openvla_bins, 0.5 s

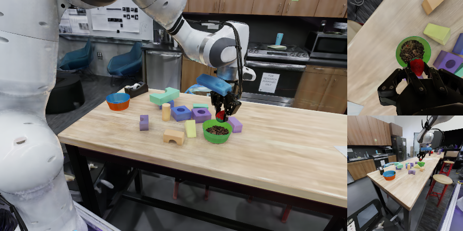R 192 5 789, -2 86 51, -54 -44 72, 41. Camera 478, 2 -87 -49

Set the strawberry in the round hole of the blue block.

128 129 128 128 128 128 3
